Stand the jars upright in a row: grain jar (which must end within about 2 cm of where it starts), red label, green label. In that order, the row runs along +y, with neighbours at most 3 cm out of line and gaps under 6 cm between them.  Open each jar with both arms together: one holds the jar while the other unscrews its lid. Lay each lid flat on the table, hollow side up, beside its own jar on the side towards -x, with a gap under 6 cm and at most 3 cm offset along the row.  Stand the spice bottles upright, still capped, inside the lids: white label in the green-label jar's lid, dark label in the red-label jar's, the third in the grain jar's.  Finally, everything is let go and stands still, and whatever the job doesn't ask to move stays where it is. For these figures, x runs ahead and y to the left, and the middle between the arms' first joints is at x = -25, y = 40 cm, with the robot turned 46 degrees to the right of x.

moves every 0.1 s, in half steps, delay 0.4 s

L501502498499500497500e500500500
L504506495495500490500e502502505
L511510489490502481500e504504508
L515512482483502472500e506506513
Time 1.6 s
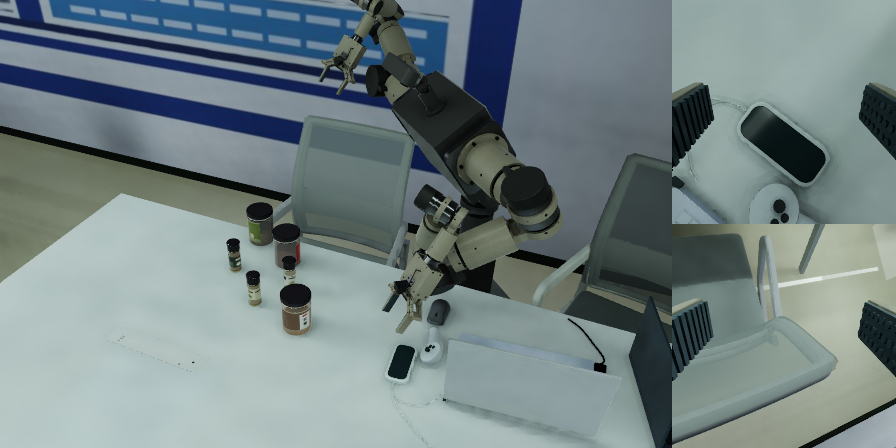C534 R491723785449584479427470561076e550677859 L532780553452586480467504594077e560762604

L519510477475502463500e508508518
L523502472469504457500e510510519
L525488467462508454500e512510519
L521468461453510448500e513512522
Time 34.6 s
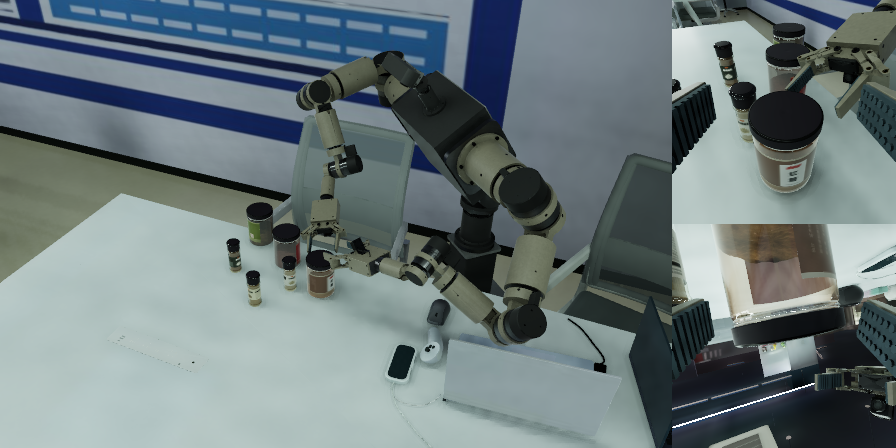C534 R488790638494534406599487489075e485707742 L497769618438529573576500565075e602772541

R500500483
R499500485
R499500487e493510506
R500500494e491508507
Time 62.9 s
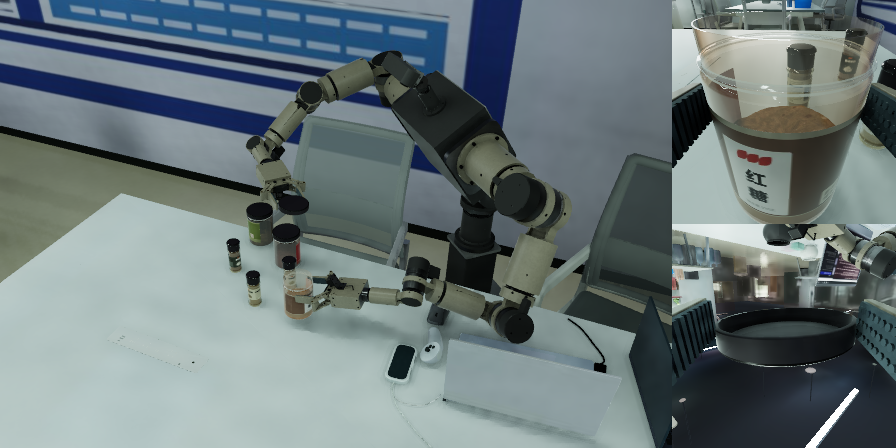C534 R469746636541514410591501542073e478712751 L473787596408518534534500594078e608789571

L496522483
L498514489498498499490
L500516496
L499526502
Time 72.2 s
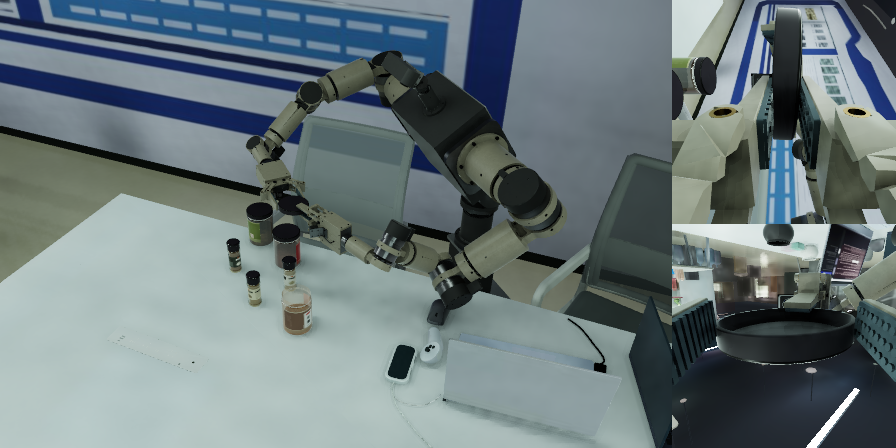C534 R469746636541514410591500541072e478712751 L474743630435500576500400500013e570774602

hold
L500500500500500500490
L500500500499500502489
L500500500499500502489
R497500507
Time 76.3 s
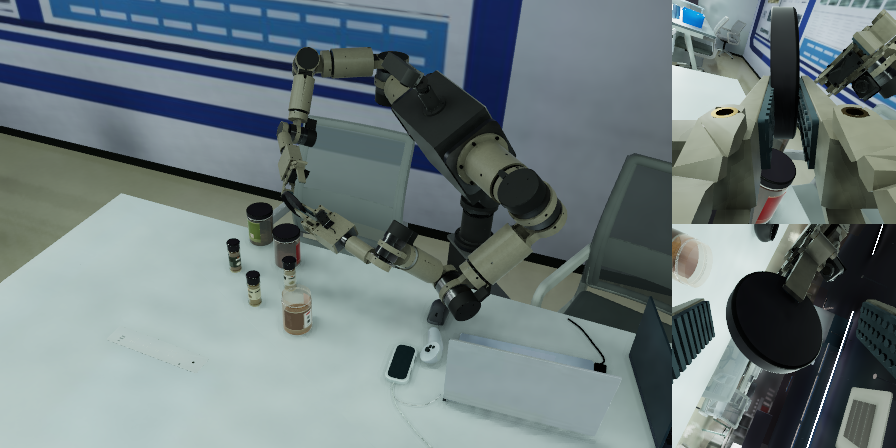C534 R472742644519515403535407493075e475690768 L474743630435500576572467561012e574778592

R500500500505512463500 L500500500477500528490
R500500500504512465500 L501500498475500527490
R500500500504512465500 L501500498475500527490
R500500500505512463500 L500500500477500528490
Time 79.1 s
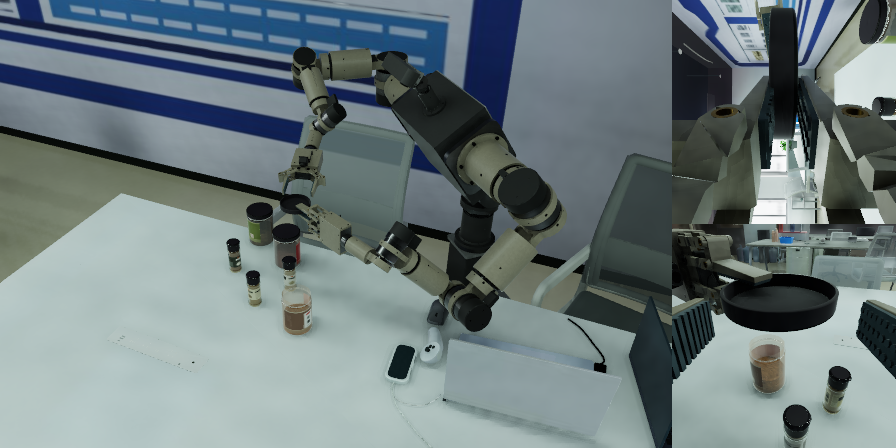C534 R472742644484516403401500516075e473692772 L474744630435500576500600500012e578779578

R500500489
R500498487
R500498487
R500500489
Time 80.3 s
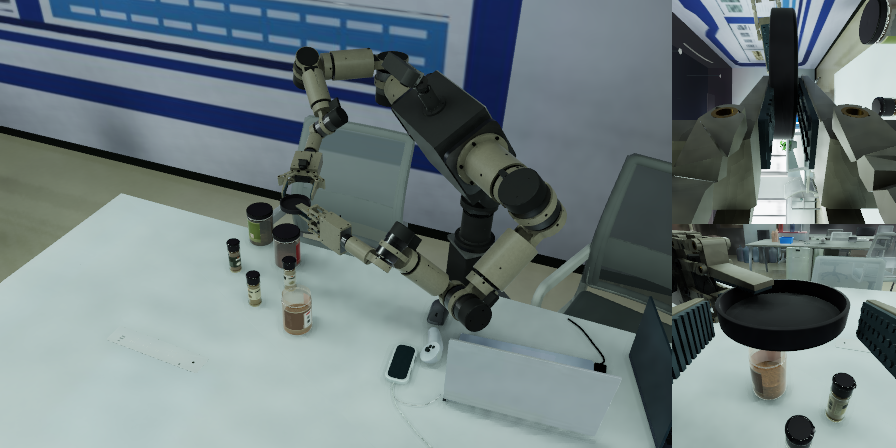C534 R472742640484516403401500516075e475690767 L474744630435500576500600500012e578779578

R500500496
R500500496
R500498494e509490488
R500498494e509488486
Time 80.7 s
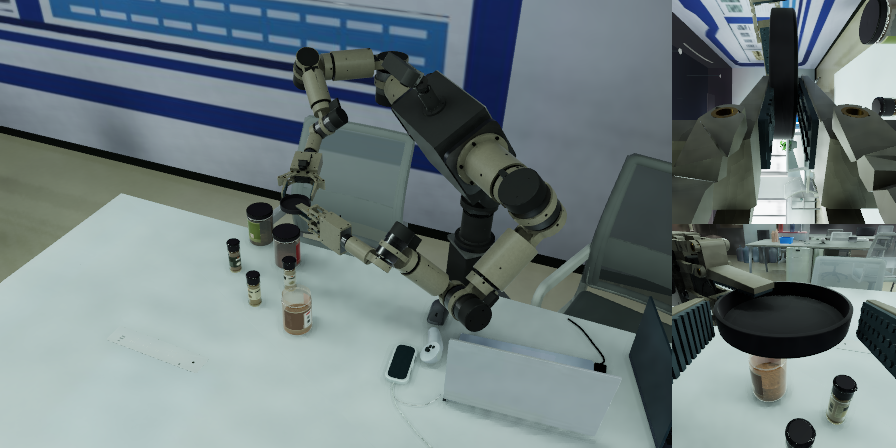C534 R472742639484516403401500516075e475690766 L474744630435500576500600500012e578779578

hold
R499500497
R500500496
R500500496
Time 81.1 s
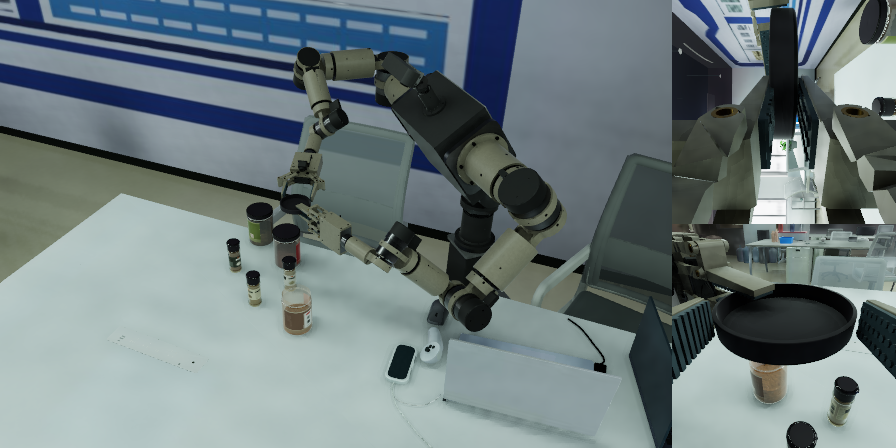C534 R472742637484516403401501516075e476689764 L474744630435500576500600500012e578779578

R500500496
hold
hold
R500498500500500500460
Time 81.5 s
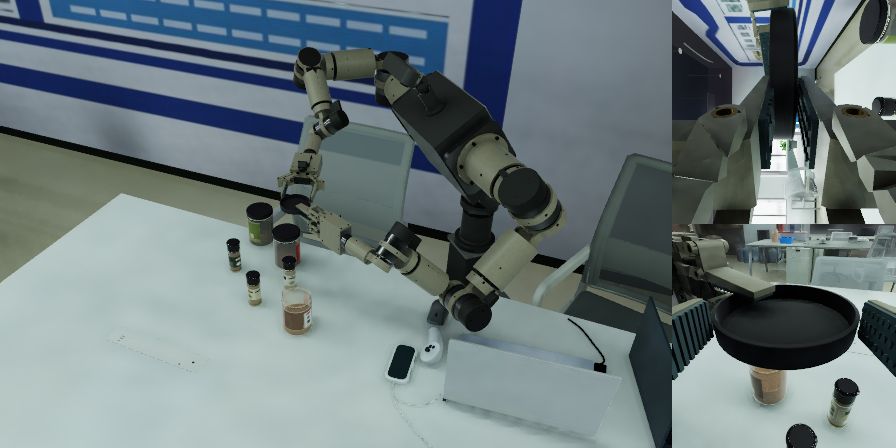C534 R471742637484516403401500516076e477689763 L474744630435500576500600501012e578779578

R500498500500500500460
R500500500500500500460
R500500500500500500460
R500500500500500500460
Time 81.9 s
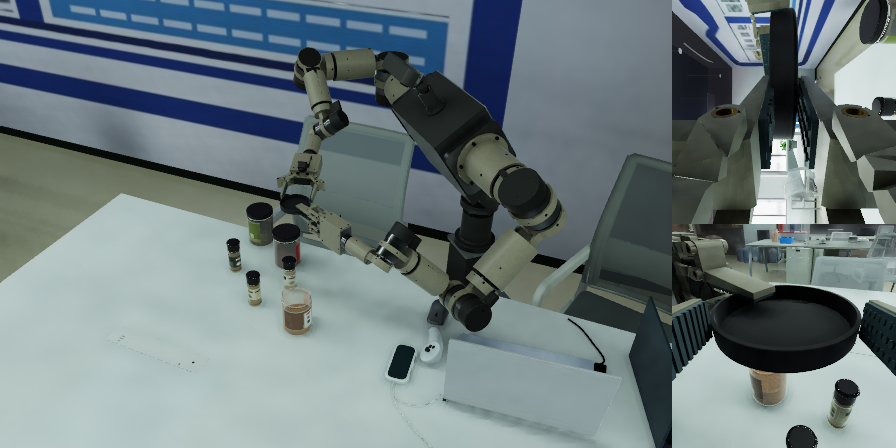C534 R471742636484516403401500516076e477689763 L474744630435500576500600501012e578779578

hold
hold
hold
hold
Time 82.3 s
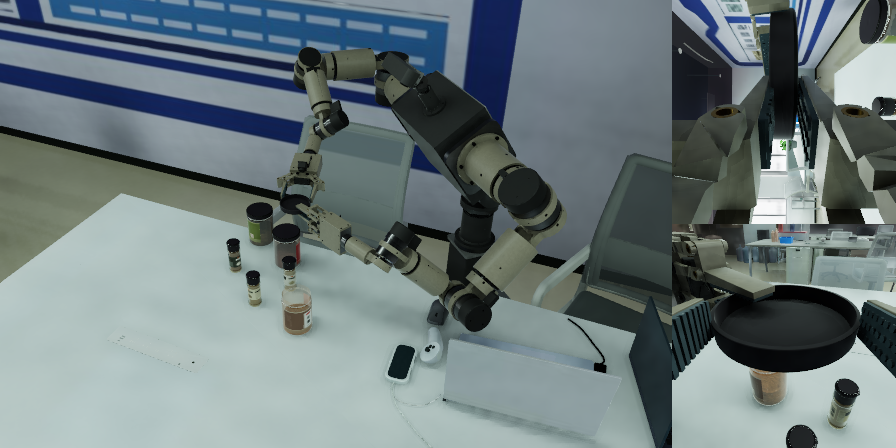C534 R471742636484517403401500516075e477689763 L474744630435500576500600501012e578779578

R500500500500500500514
hold
hold
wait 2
R501500503
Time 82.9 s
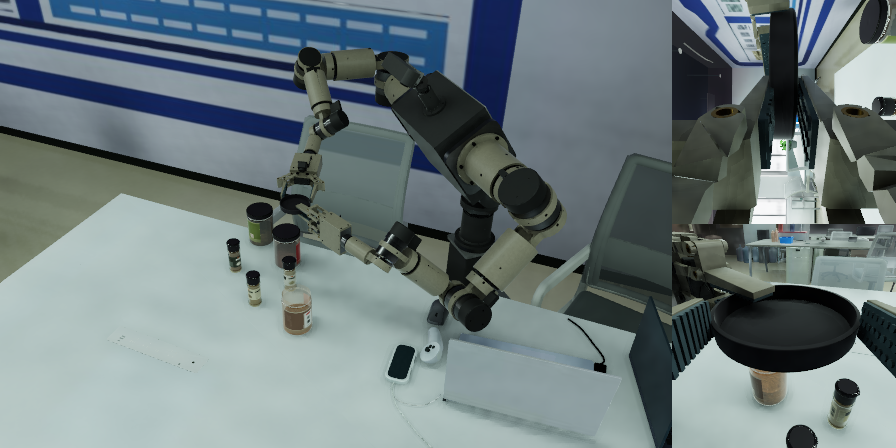C534 R471742636484517403401501516075e477689763 L474743630435500576500600501012e578779578

hold
R500500504
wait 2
R500500500500500500460
R500500500500500500460
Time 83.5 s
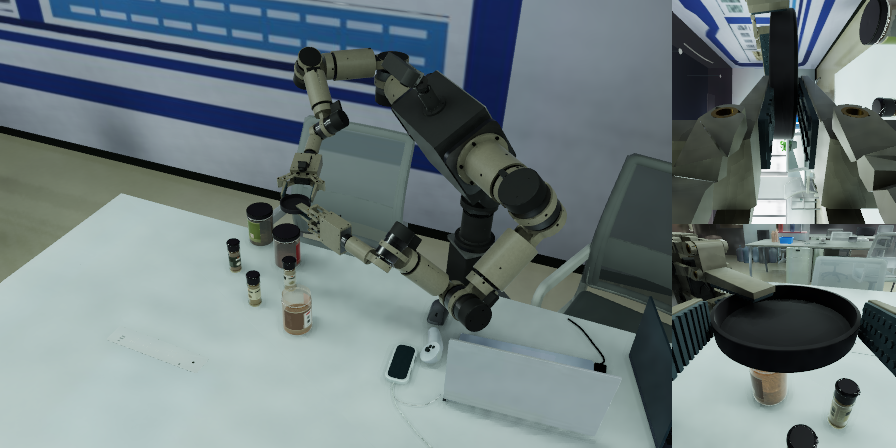C534 R472742637484516403401501516076e477689763 L474743630435500576500600501012e578779578

R500500500500500500460
R500500500500500500460
R500500500500500500460
hold
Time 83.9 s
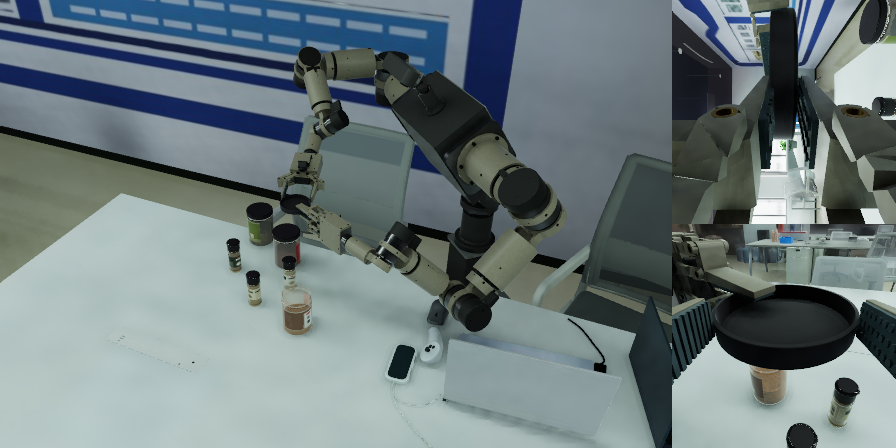C534 R471742637484516403401501516074e477688763 L474744630435500576500600500012e578779578

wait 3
L500500500500500500529
L500500500500500500529
L500500500500500500524
L500500500500500500506
hold
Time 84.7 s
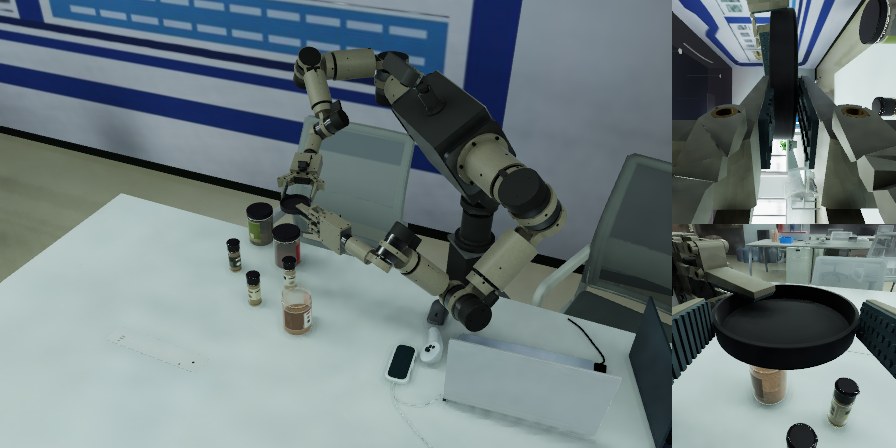C534 R471742637484516403401501516074e477688763 L474744630435500576500600500014e578779578

hold
hold
R501500503 L507500494500500500518
R502500507 L511500487500500500518
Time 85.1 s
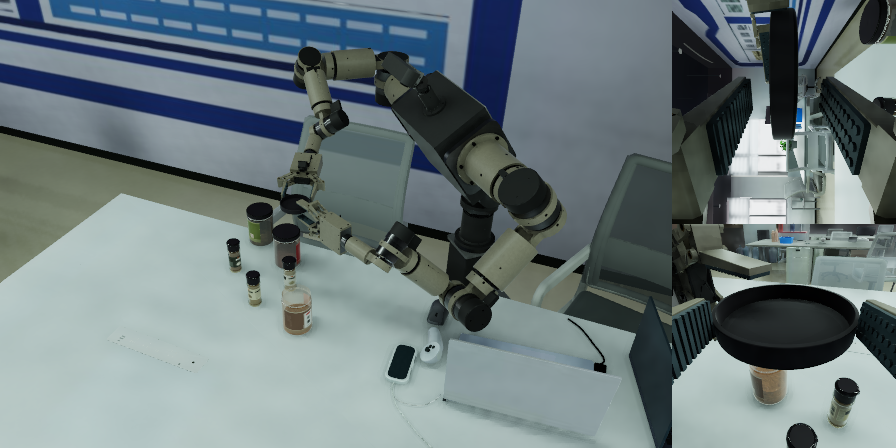C534 R471742637484516403401501516074e477688763 L474743630435500576500600500040e578779578

R501500509 L513500483500500500530
R500500511 L515500482500500500520
R500500511 L516500480500500500512
R502500511 L517500478
R502500507 L513502483
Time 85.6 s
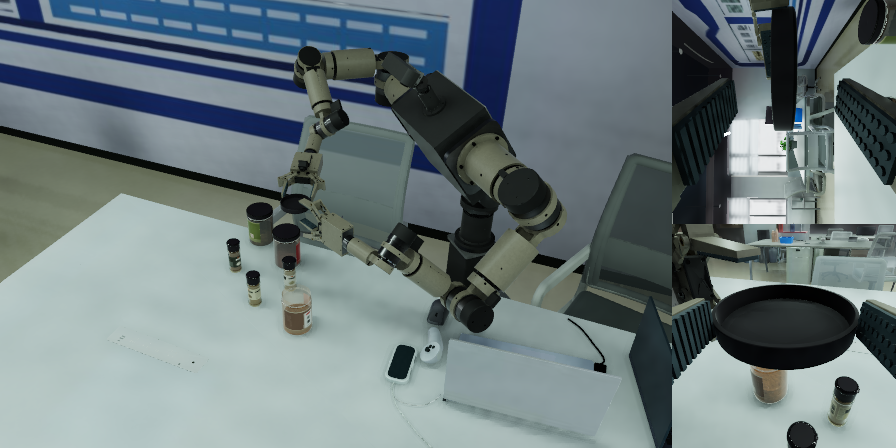C534 R472742638484517403401501516074e477688764 L475743628435500576500600500059e579779577

R502500507 L512502485
R502500511 L518500481
R501500509 L514500484
R503510499 L508502490504498495500
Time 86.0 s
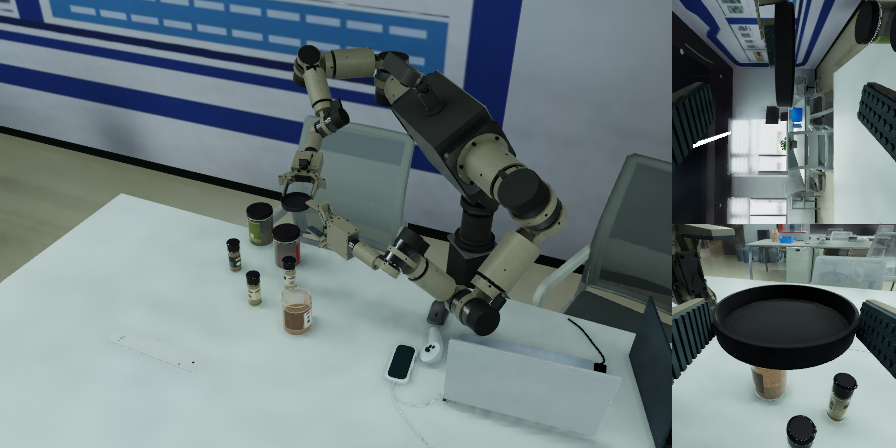C534 R472742640484517403401501516074e476688766 L479743624435500576500600501076e582780574

R505522491500502500490 L505502493509498488500
R505526491 L505502493511500487500
R508526490500502500490 L505500493511500489500
R505520491 L504500495507500492500
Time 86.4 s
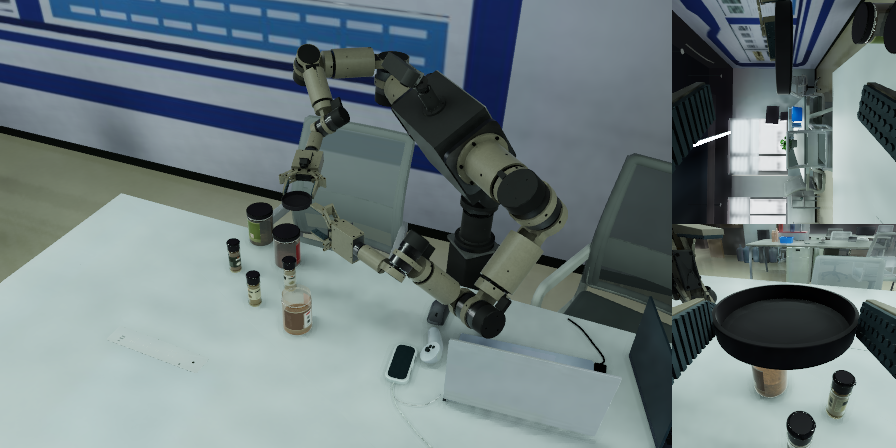C534 R472742641484516403401501516074e476688766 L482744621435500576501600501076e584781572

R507520492500502500490 L504502495508500490500
R507522492 L505502493511498489500
R508524490500504500490 L505502493511498489500
R508526490 L505502493511500487500
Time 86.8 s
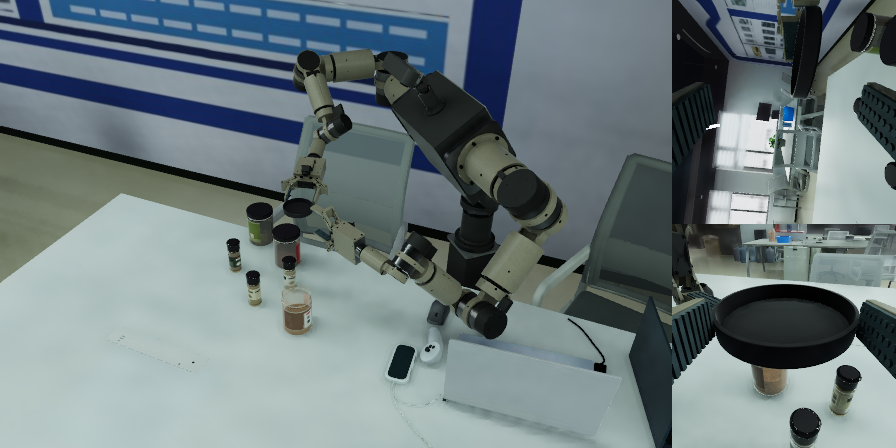C534 R473747639482516403402500518074e476692762 L483744619435500576510599509076e585781572

R507520492 L504500495510500491500
R507520492502502501490 L504500495509500493500
R510522491500504500490 L505502493511500489500
R510524491500504500490 L505502493511498487500
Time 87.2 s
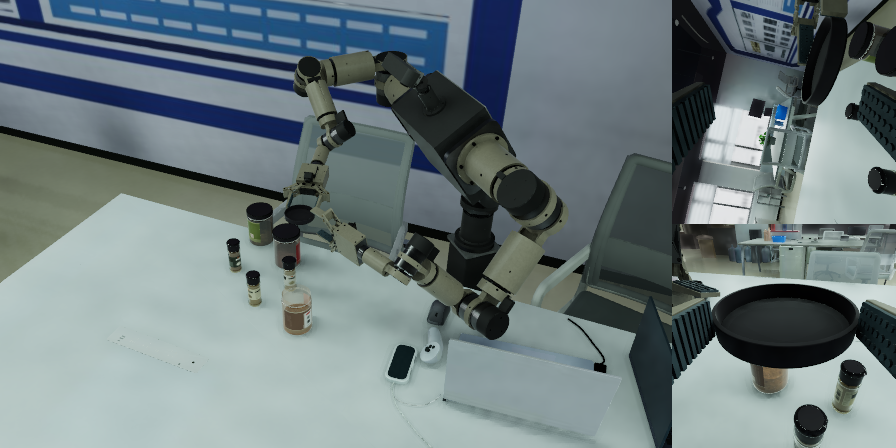C534 R475753637480516403402500520074e477696758 L484744618434500575519596518076e586782573

R510526491 L507502494511498489500
R509518493500502500490 L504502495507500492500
R507518494500504500490 L504502495508500490500
R510524491500504500490 L504500495511500487500
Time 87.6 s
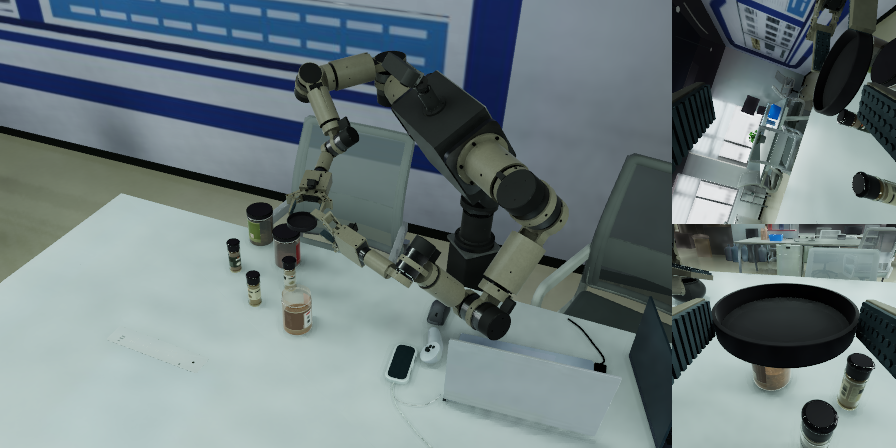C534 R476756635478516404403500522074e478699754 L485744617434499575526593524076e587782573

R512526492500504500490 L504502495511500489500
R510526491 L505502493511500489500
R509520493501502498490 L504500495508500490500
R507520494501504498490 L504500495508498490500
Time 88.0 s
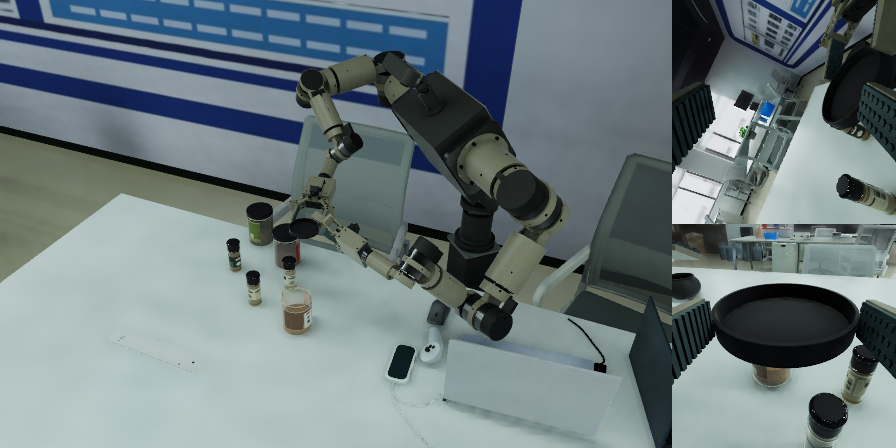C534 R478761633475516404403500525074e479703751 L486745616433499575533589531076e588783573

R507524492500504500490e503534491 L505502493511498489500
R509524493500504500490e503536493 L507502494511500489500
R509526493 L507502494511500489500
R507520494500502500490 L504502495508500490500
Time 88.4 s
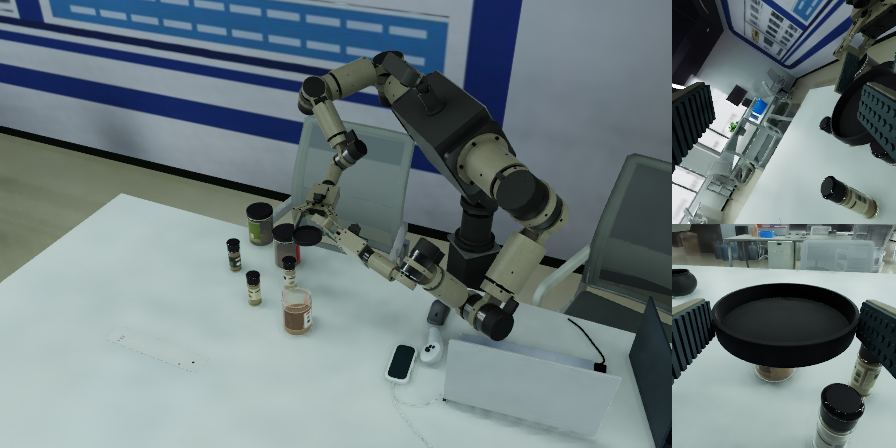C534 R480766632473517405404500528074e481708747 L487745615433499574540583538076e589783573

R504520495500504500490 L504502495508500490500
R507526494 L505500493511498489500
R507528494500502500490 L505500493511498489500
R505526493500504500490 L505502493511500489500
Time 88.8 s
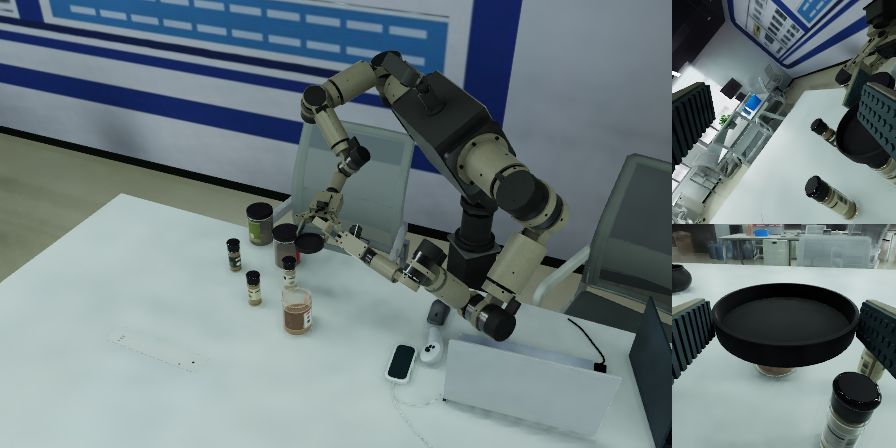C534 R481771630470516406405500530074e482714745 L488745613433499574547576544076e590784573

R504520495e502532501 L504502495510500491500
R504522495e500534504 L504502495510500491500
R502526494500504500490 L504502495511500489500
R504526495 L505500493511498489500
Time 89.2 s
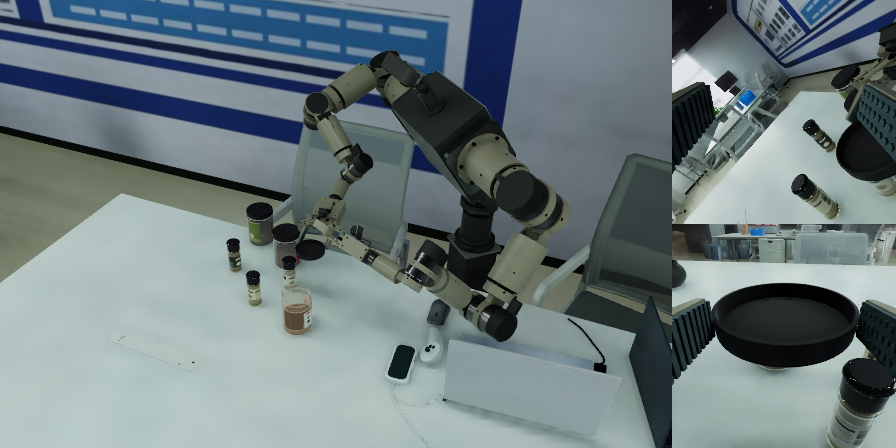C534 R482777628467516407406500533074e484720742 L489745612432499573554567551076e591784573

R504528495 L507500494511498487500
R501522496501502498490 L504502495508500490500
R501520496e505532504 L504502495507500492500
R502524494e505538504 L505502493511500489500
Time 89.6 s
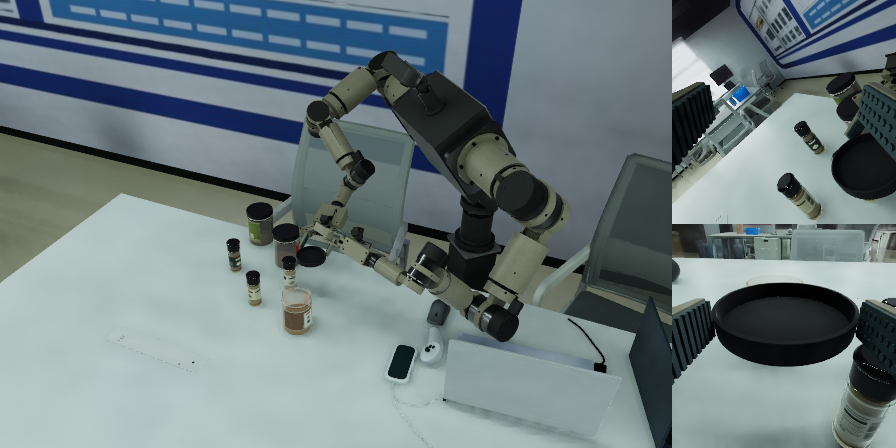C534 R482781627466516407406500534074e485726742 L490746611432498573558560556076e591784573

R500528496500504500490 L505502493511500487500
R502528494 L505502493511500487500
R504522495 L504500495507500492500
R501520496 L504500495507498492500
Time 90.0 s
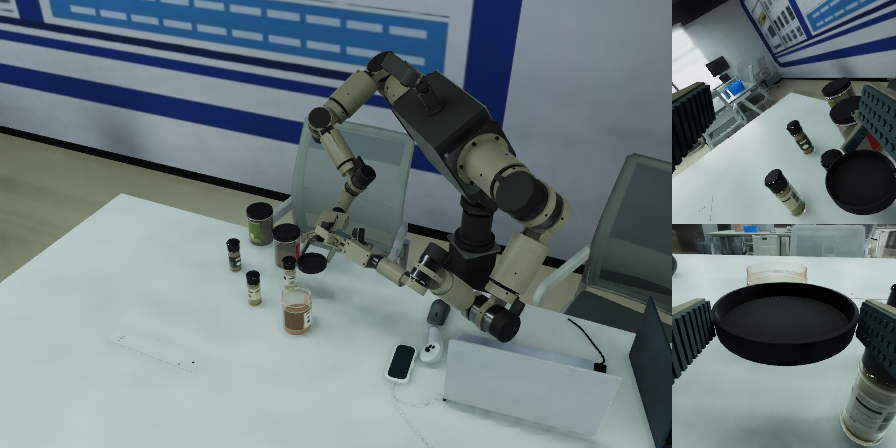C534 R483786626465517408406500535074e486731741 L491746610431499573562550560076e592785573

R500524496500502500460 L505502493511498489500
R500528496500502500460e511536504 L505502493511500487500
R500500500500500500472 L500500500500500500500
R500500500500500500489 L500500500500500500500
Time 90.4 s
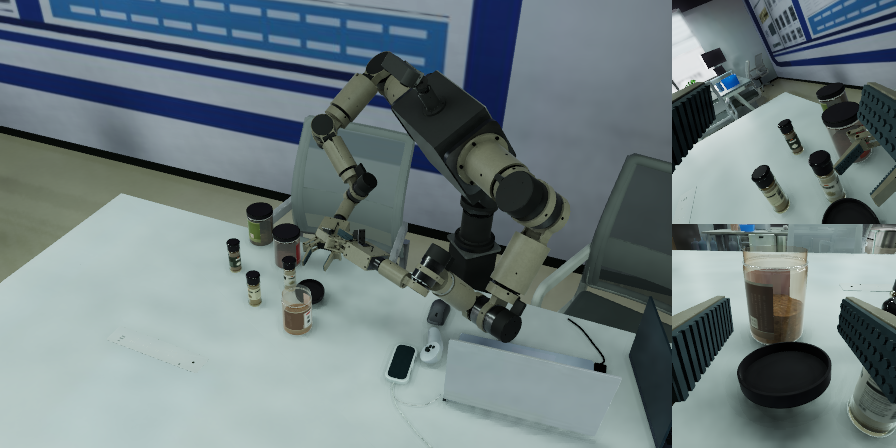C534 R483791625464516408407500537050e489737740 L492746609431499572566540563076e593785573

R501506496 L503502499504500495500
R503504499
hold
hold
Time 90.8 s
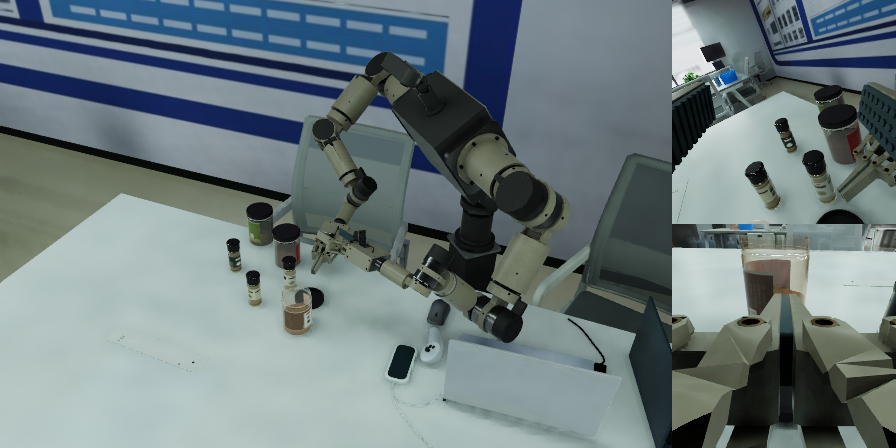C534 R483794624463516408407499537000e490741741 L493746608431499572567534565076e593785573

R500500500500500500540
R500500500500500500540
R500500500500500500540
R500500500500500500540
R500500500500500500535
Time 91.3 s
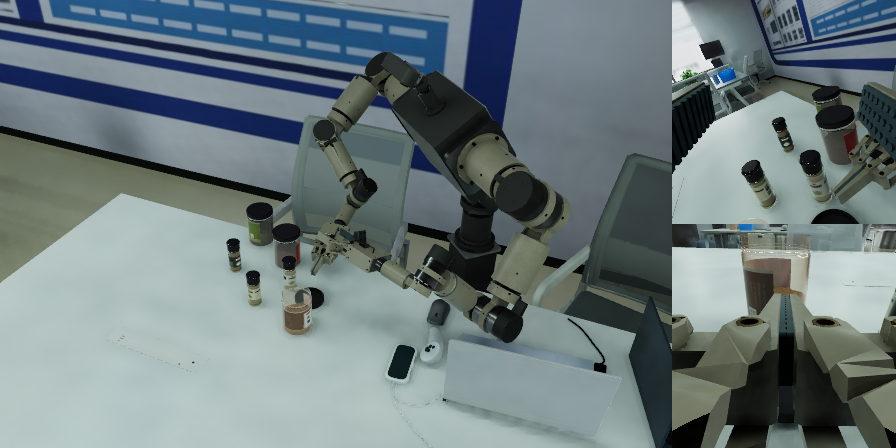C534 R483795624463516408407499537004e490741741 L493746608431499572568533566076e594785573

R500500500500500500523
R500500500500500500509
hold
hold
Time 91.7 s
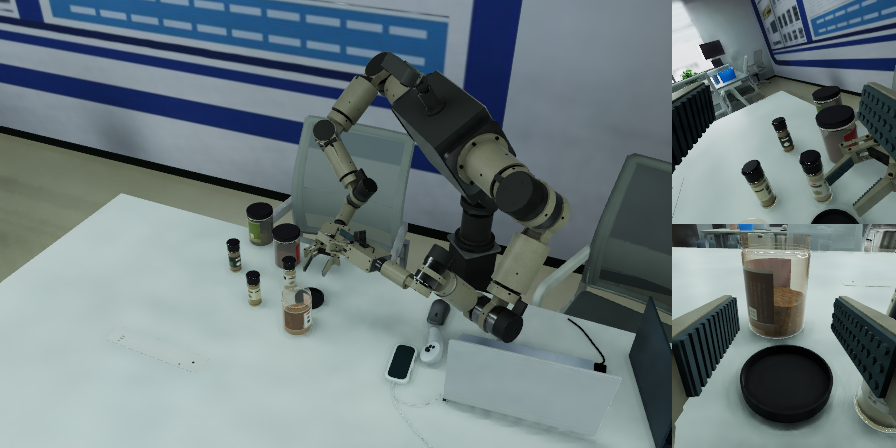C534 R483795624463516408407499537059e490741741 L493746608431499572568533566076e594785573

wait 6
R499512502
R499524502
R499528502501502498500
R501528503
R502528501
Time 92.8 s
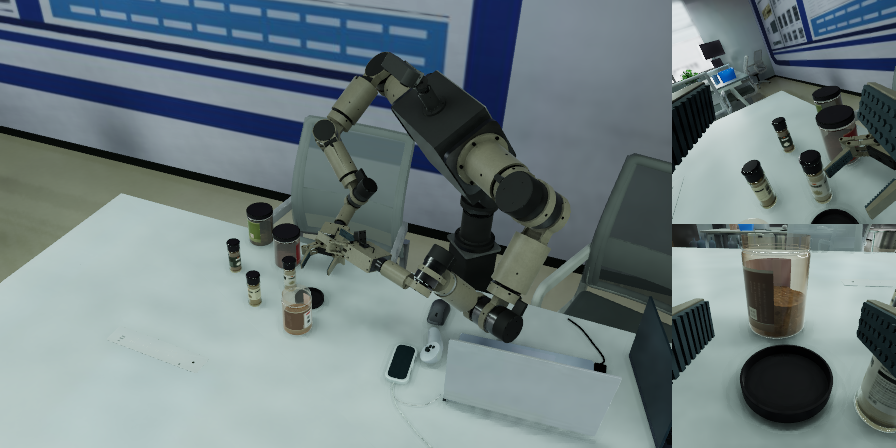C534 R483796624463516408407499537075e491742741 L493746608431499572568533566076e594785573

R500528500
R499520502
R498520499500502500500e511524504
R498524495e516528502
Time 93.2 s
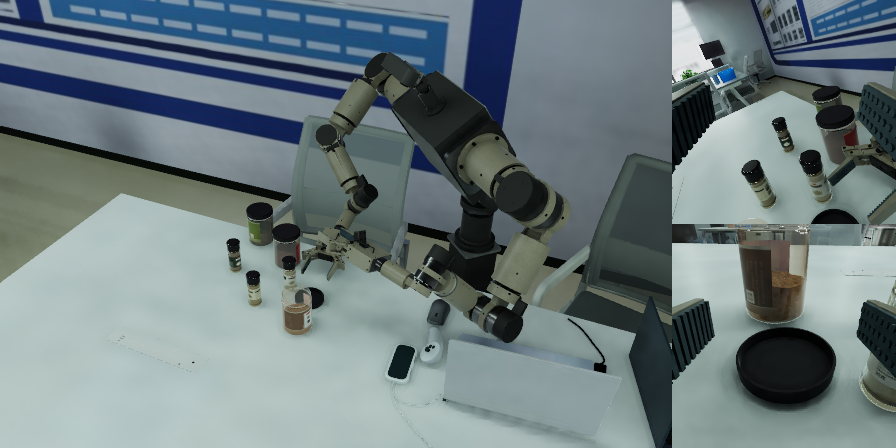C534 R483801624463517409407500538075e493746741 L493746608431499572568533566076e594785573

R498528495
R498526495500502500500
R498524495
R497520497
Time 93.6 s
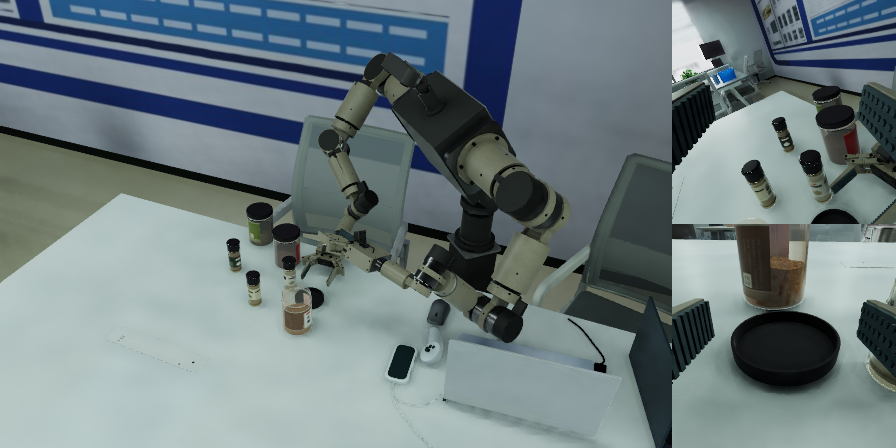C534 R482807624462516409408500539075e496751741 L493746608431499572568533566076e594785573

R495512492
R495508485
R495506485
R495502490
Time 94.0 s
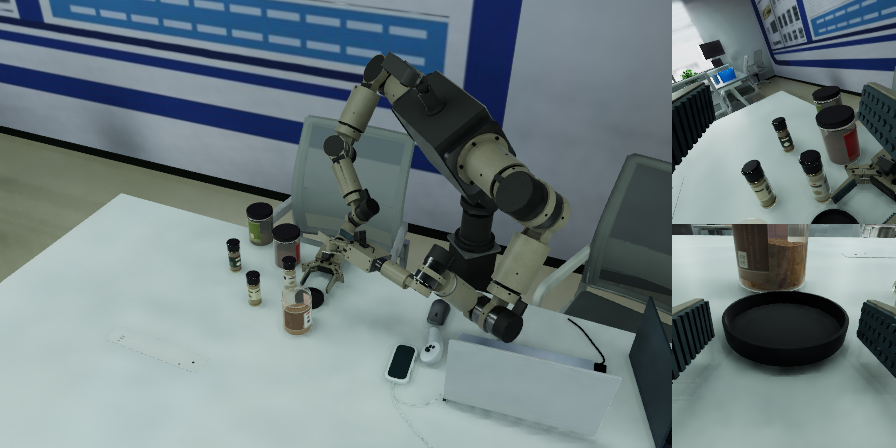C534 R482812623461516409408499539075e500755739 L493746608431499572568533566076e594785573

R496500492
R498500495
hold
R500500500501502498460
